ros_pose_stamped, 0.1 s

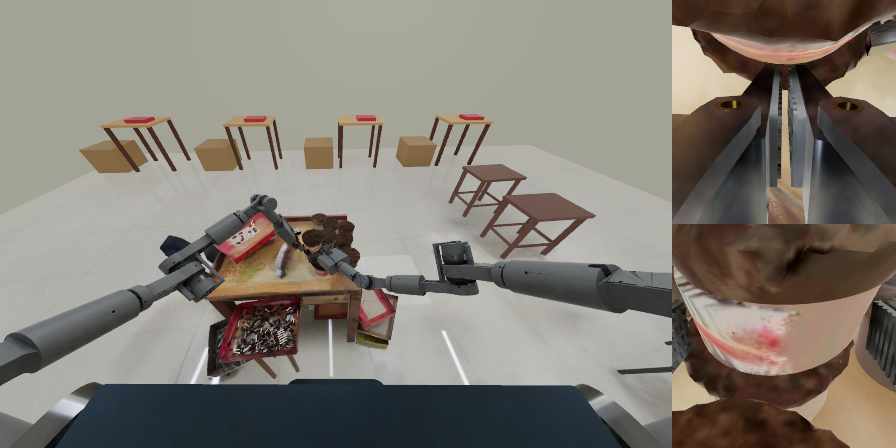R 658 98 76, 76 57 -31, 60 -80 0, 78. L 656 167 73, 15 -34 -93, -92 -39 0, 3. Base. Camera 57 2 745, 75 0 -66, 0 -100 0
right_pose: {position: {x: 0.6579, y: 0.0977, z: 0.0758}, orientation: {x: -0.767, y: -0.256, z: -0.557, w: 0.187}}
right_gripper: {position: 0.0784}
left_pose: {position: {x: 0.6558, y: 0.1667, z: 0.0728}, orientation: {x: 0.818, y: -0.544, z: 0.159, w: 0.103}}
left_gripper: {position: 0.0028}
base: {forward: 0.0000, left: 0.0000, turn_left: 0.000}

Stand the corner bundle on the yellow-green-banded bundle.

right_pose: {position: {x: 0.6556, y: 0.0974, z: 0.0761}, orientation: {x: -0.766, y: -0.256, z: -0.559, w: 0.188}}
right_gripper: {position: 0.0806}
left_pose: {position: {x: 0.6560, y: 0.1666, z: 0.0729}, orientation: {x: 0.818, y: -0.544, z: 0.159, w: 0.103}}
left_gripper: {position: 0.0033}
base: {forward: -0.0001, left: 0.0000, turn_left: 0.001}
